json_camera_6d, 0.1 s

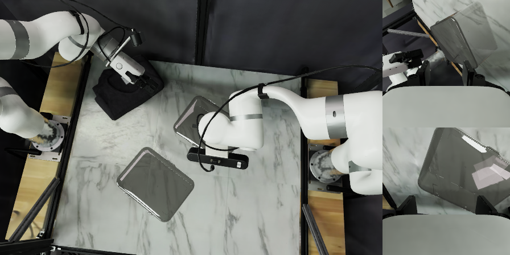R 102 4 995, 17 1 99, -98 -10 17, 89. L -129 -131 1027, 75 60 29, -5 -38 92, 50. Camera 1153, 2 -30 -95
{"right": {"position": [0.102, 0.004, 0.995], "rotation": [-0.101, 0.995, 0.008, -0.980, -0.101, 0.172], "gripper": 0.089}, "left": {"position": [-0.129, -0.131, 1.027], "rotation": [-0.661, 0.706, 0.254, -0.050, -0.379, 0.924], "gripper": 0.050}}

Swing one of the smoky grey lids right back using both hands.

{"right": {"position": [0.091, 0.010, 0.997], "rotation": [0.035, 0.999, 0.029, -0.975, 0.028, 0.221], "gripper": 0.089}, "left": {"position": [-0.122, -0.124, 1.032], "rotation": [-0.600, 0.790, 0.123, -0.131, -0.249, 0.960], "gripper": 0.043}}
